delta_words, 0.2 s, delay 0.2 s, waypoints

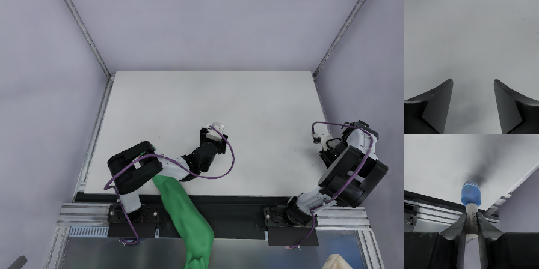R 503 875 311, 1 100 -5, 93 1 38, 15. L 48 838 474, 36 18 92, 93 -1 -36, 59. Camera 945, -2 87 50, 100 2 0

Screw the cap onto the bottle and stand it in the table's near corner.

R down 2 ccw 2 open 10 L left 1 down 3 tipaway 0 open 1
